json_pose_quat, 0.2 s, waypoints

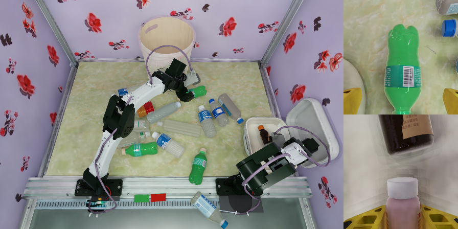R 129 -465 33, 33 -2 -94, -4 -100 1, 27. L 456 -96 107, 34 -55 -76, -92 -37 -14, 80. Camera -165 0 946, 49 -1 -87, -1 -100 1
{"right": {"position": [0.129, -0.465, 0.033], "rotation": [0.006, 0.986, -0.018, 0.167], "gripper": 0.027}, "left": {"position": [0.456, -0.096, 0.107], "rotation": [0.134, 0.766, -0.543, 0.318], "gripper": 0.080}}

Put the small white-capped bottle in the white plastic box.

{"right": {"position": [0.128, -0.461, 0.028], "rotation": [0.001, 0.986, -0.006, 0.167], "gripper": 0.000}}
